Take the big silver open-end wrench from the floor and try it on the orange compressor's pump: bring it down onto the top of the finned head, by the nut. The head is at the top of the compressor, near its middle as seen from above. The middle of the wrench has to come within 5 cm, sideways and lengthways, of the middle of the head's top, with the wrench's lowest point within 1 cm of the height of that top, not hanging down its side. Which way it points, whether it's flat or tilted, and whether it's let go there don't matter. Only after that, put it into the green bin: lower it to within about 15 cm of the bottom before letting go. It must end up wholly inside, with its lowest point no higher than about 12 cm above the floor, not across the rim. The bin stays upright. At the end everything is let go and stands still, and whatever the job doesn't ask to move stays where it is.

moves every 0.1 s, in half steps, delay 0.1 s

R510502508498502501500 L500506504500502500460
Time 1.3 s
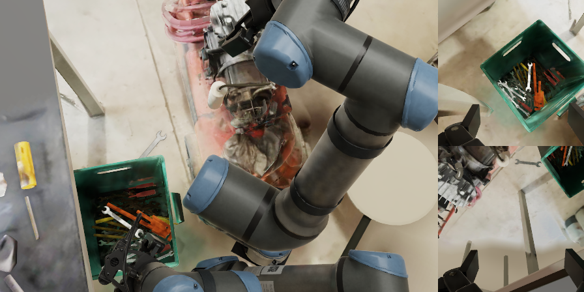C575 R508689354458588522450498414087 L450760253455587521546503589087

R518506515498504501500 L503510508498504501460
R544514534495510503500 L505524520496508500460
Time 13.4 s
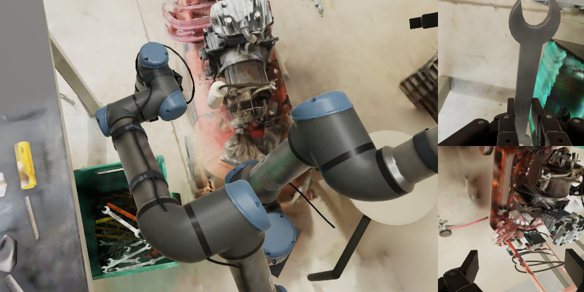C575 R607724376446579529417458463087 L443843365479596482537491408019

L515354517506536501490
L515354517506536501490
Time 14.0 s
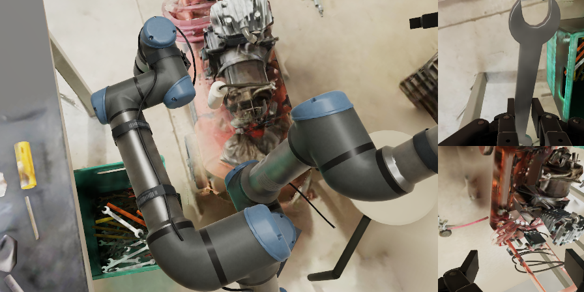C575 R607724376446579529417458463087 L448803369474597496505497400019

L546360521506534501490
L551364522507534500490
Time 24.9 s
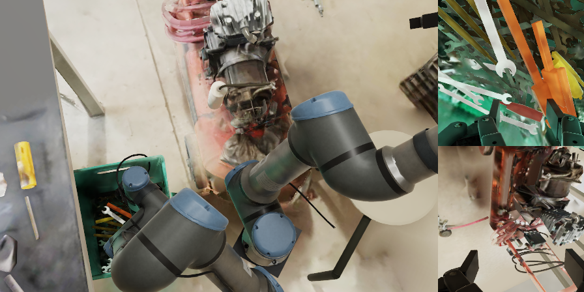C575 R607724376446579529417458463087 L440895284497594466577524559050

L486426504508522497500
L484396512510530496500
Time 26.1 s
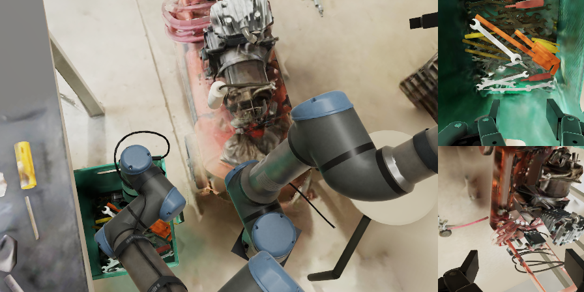C575 R607724376446579529417458463087 L440848293486596475598517510050

L502496503
hold
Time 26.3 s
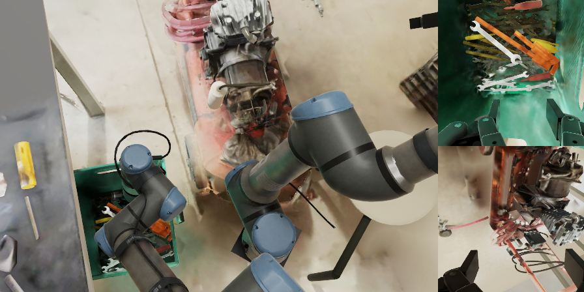C575 R607724376446579529417458463087 L441847293486596476598516509050

hold
hold
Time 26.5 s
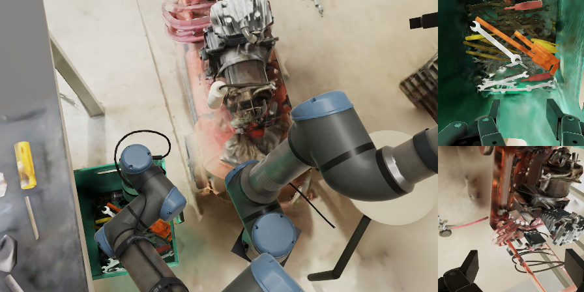C575 R607724376446579529417458463087 L441847293486596476598516509050

hold
hold
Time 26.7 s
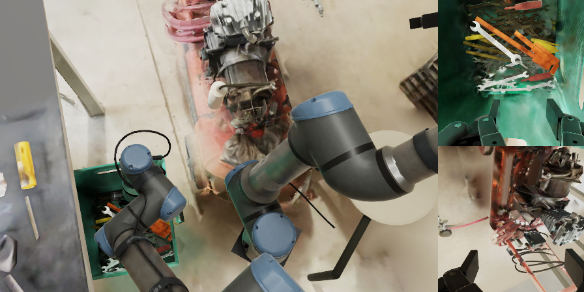C575 R607724376446579529417458463087 L441847293486596476598516509050

hold
hold
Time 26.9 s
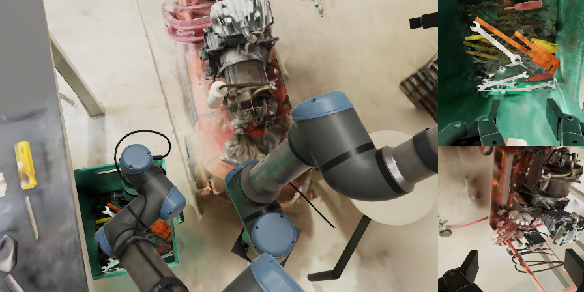C575 R607724376446579529417458463087 L441847293486596476598516509050

hold
hold
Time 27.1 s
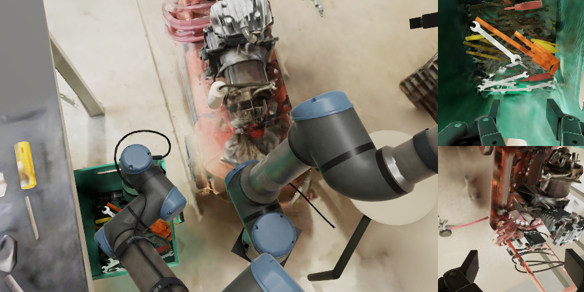C575 R607724376446579529417458463087 L441847293486596476598516509050

hold
hold
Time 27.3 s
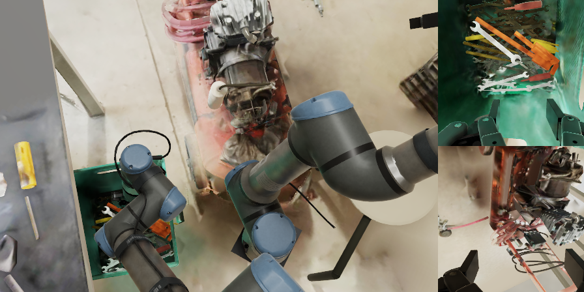C575 R607724376446579529417458463087 L441847293486596476598516509050

hold
hold
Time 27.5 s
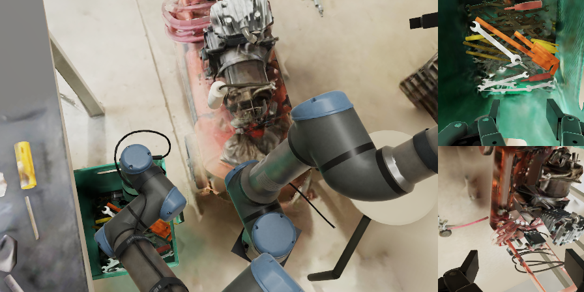C575 R607724376446579529417458463087 L441847293486596476598516509050

done
